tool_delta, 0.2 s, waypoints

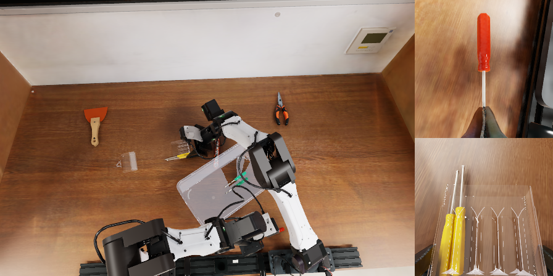R -71 925 418, -74 65 -19, -24 1 97, 75. L 174 895 88, 60 80 4, 31 -19 -93, 1. Camera 940, 1 89 45, 100 -1 0

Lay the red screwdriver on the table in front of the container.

R500500500500500500486 L487495520497497502499
